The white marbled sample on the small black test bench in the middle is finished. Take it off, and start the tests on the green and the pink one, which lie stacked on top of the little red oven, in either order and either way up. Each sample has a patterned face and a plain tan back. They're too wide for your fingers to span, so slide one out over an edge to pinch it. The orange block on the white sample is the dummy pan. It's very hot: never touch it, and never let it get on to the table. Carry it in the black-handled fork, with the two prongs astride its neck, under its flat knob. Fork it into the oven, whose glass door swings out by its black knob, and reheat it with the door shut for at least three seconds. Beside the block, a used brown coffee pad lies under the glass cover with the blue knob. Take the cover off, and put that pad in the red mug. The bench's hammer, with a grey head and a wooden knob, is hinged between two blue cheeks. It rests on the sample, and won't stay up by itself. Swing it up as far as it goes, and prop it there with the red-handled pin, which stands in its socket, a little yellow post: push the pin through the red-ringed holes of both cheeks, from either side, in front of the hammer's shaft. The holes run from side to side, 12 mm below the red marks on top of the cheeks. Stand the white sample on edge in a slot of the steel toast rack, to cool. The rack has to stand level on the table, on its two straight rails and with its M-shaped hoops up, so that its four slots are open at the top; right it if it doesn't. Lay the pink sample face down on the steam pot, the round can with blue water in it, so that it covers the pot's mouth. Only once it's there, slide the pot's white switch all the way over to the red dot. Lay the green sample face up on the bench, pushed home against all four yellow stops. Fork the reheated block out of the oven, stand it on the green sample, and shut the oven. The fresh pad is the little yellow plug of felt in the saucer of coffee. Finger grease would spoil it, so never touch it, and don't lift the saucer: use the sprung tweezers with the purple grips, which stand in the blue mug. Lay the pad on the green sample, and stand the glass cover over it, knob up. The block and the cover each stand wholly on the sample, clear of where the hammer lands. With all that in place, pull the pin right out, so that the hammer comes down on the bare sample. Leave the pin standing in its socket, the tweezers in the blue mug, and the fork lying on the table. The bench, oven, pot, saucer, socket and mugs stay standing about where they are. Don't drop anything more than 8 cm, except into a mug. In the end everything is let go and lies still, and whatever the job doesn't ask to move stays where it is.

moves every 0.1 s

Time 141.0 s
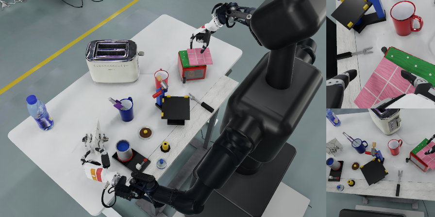C554 R547737515460570441442530575065e638684493 L432754382483498598402500483027e525725320

R511497501488514501495e512485501
R511497503489514501500
R509497502489514502495
R511500502489514501500
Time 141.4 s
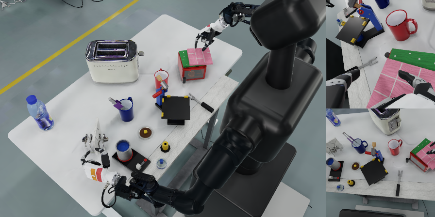C554 R551735516446559440457542580056e643680493 L432754382483498598402500483027e525725320

R511501501488514501495e511487499
R510501501488515502500e511484499
R510500503489514502495
R510500502489514502500
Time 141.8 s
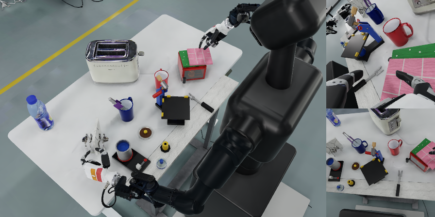C554 R555735517431546444473556578048e647676492 L432754382483498598402500483027e525725320

R511503501489514501500
R510503500488514501500e508489498
R510504501488514501494e507487498
R510502503489514502494
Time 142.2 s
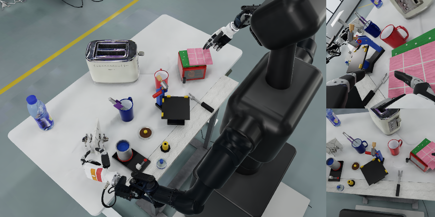C554 R558736517419534453487569571043e651673491 L432754382483498598402500483027e525725320

R509502502489514502500
R511505501488514501500
R510505500488514502500
R510506501488514502500e506491497
